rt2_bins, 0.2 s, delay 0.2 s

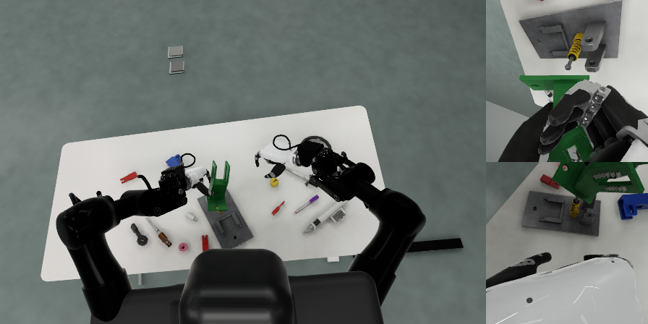R 446 -104 212, -29 54 -79, 85 53 5, 39, tips -36 116 223, -30 170 204, -40 120 159, -60 125 150, -80 130 142. L 405 65 180, -17 -62 -76, 94 13 -32, 35, tips 36 118 224, 31 170 207, 41 123 159, 61 128 151, 82 135 145. Camera 22 -29 1224, 41 -1 -91, -6 -100 -2

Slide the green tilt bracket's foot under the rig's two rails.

0 120 157 117 155 164 98 142 128 128 128 128 128 128 128 128 128 128 128 128 128 128 128 128 128 128 128 128 128 255 128 128 128 128 128 128 128 128 128 128 128 128 128 128 128
